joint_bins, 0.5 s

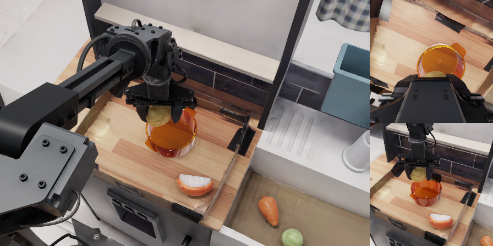R joints 7 2 30 1 58 -19, 267 32 225, -3 1 -100, 43 -90 -2, 38. Camera 2 -149 751, 44 23 -87, 46 -89 0

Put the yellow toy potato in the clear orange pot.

121 131 130 128 121 128 0
